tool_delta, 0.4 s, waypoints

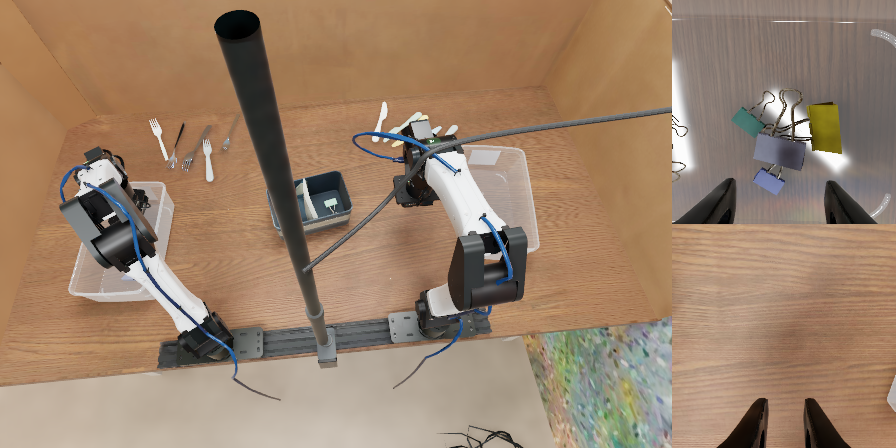R 164 801 474, -1 99 16, 100 0 10, 19. L -552 903 478, -20 98 -2, -3 1 100, 45. Camera 965, -2 89 46, 100 2 0

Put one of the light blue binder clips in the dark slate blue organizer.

L494497539498500508501
